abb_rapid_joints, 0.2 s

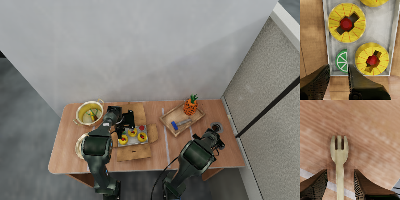R joints -46 96 -44 -2 42 17, 184 -337 18, 1 -1 -100, -87 -50 -1, 35. L joints -7 101 -60 0 51 77, 316 119 54, 4 -1 -100, -99 -12 -4, 26. Camera -122 -37 1001, 56 -2 -83, -3 -100 0
T_ROB_R: MoveAbsJ [-45.6,96.5,-44.4,-2.2,42.5,17.4], vmax, fine, tool0;
T_ROB_R: g_MoveTo 35.2;
T_ROB_L: MoveAbsJ [-7.4,101.3,-59.8,0.0,51.1,77.0], vmax, fine, tool0;
T_ROB_L: g_MoveTo 26.5;

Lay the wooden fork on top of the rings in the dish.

T_ROB_R: MoveAbsJ [-45.6,96.3,-43.3,-2.3,41.0,17.5], vmax, fine, tool0;
T_ROB_R: g_MoveTo 36.0;
T_ROB_L: MoveAbsJ [-7.2,100.5,-60.5,-0.4,52.5,77.0], vmax, fine, tool0;
T_ROB_L: g_MoveTo 25.9;
